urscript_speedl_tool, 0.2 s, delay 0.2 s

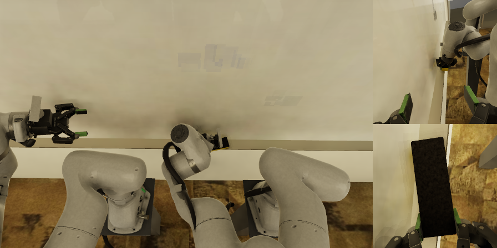R 75 984 451, 29 92 27, 22 20 -95, 51. L -357 680 412, 94 26 21, 20 5 -98, 87. Camera 1007, 0 86 51, 100 0 0

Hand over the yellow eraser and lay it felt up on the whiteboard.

speedl(in_tool([-0.112, -0.030, -0.024, 0.11, -0.27, 0.09]), a=5) # right
rq_move(154) # right
speedl(in_tool([0.000, 0.000, 0.000, 0.00, 0.00, 0.00]), a=5) # left
rq_move(0) # left
